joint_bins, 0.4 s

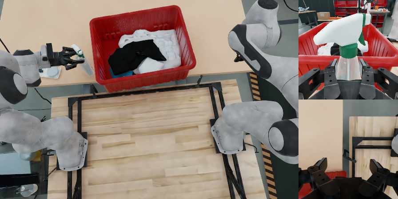R joints -1 -40 0 -153 -1 112 46, 330 -471 302, -1 -1 -100, -100 3 1, 85. L joints 15 -2 -1 -148 -76 101 101, 431 338 233, 16 -94 -29, -99 -16 -1, 41. Camera -183 5 1217, 32 -2 -95, -10 -100 -1

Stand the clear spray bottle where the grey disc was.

128 128 128 128 128 128 128 255 126 152 126 142 115 136 137 2
